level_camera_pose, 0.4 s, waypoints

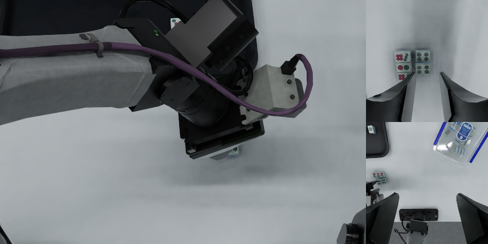R 274 404 386, 0 87 49, 100 0 -1, 87. L 58 672 294, 53 85 0, 7 -4 -100, 34. Camera 717, 1 90 43, 100 -1 0
R568601346500587549600500499087 L515668324553585500507496400034

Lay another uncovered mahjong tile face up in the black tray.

L516666325556583505508500400036
